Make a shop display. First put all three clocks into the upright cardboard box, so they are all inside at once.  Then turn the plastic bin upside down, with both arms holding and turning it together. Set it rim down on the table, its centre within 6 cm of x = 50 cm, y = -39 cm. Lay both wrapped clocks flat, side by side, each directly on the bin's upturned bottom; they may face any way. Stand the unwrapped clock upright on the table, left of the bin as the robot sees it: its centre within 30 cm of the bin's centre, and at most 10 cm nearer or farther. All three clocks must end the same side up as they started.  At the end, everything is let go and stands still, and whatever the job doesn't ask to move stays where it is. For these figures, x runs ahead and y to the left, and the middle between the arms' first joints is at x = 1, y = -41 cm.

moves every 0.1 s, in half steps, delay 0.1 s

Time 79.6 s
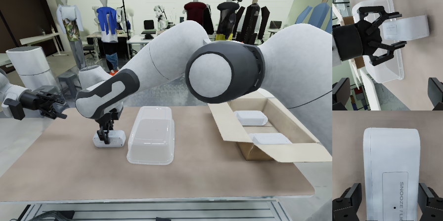C534 R434629385500600500500500400061e532527327 L390598395591540500460590520084e378489322

R498494496
R500494496
R500496496
R500496496
R503496497
R503496497
R507490495
R509484492
R511470491
R515456489
R511432491
R511414491
R530402494
R545398498
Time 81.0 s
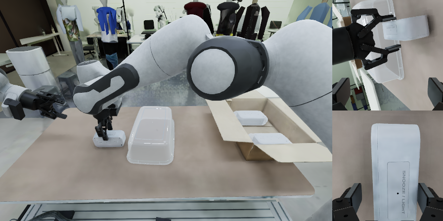C534 R433621386499600502500502400061e534523327 L390598395591540500460590520084e378489322

R600412504495500498500
R651430511494500496500
R695452513492498497524
R714464512493496499524
R721472502492496501521
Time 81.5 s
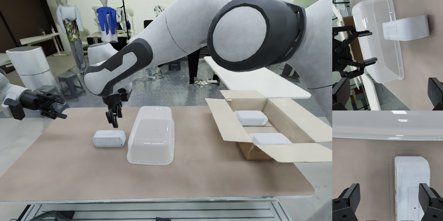C534 R453611395501600503498503400073e544509327 L390598395591540500460590520084e378489322

R720474494492494501512
R717474488494494502500
R713474488494494502500
R709474490497496503500
R707474491497496503500
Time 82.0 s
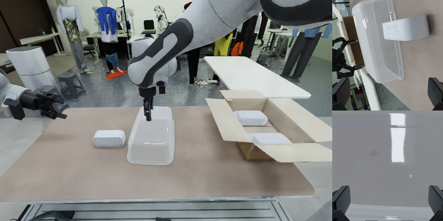C534 R489608402502600501497501400085e562493325 L390598395591540500460590520084e378489322

R705474494497496503500
R701476496497496503500
R697476497498496505500
R693478497498496505500
R691478498498494505500
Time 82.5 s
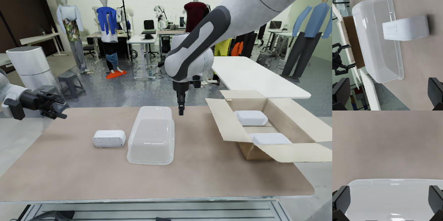C534 R526606409502600500496500400085e575484320 L390598395591540500460590520084e378489322

R689478499498494505500
R685480500501496506500
R682480502501496506500
R678482503501496506500
R676482504499496507500
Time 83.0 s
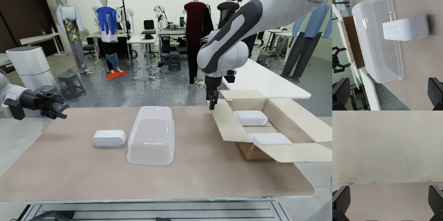C534 R563603416503600500496500400085e585481317 L390598395591540500460590520084e378489322

R675482507499496507500
R673484508498494505500
R670484511498494505500
R666484515498494505500
R646516515497496508500
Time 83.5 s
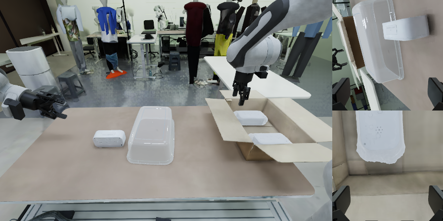C534 R599601421503600502496502400085e593481318 L390598395591540500460590520084e378489322

R627554517496496506500
R578592508494496507500
R535616506496494506500
R502606504497494508500
R486586504499494507500
